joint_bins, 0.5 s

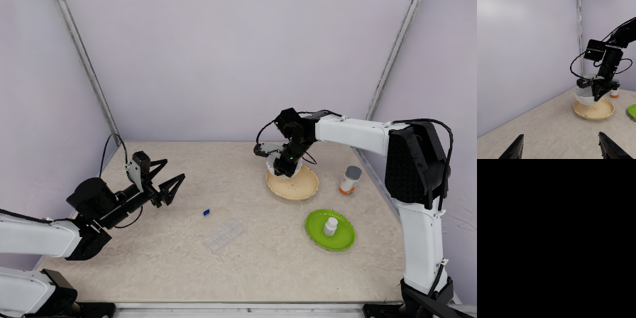R joints 33 120 101 -51 -3 -34, 411 -134 116, 27 26 -93, -90 40 -15, 6. L joints -33 72 13 67 9 5, 281 180 241, 72 -68 14, -67 -74 -11, 70. Camera -175 0 653, 77 0 -63, 0 -100 0

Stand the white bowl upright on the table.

154 147 153 122 129 128 0 128 128 128 128 128 128 196
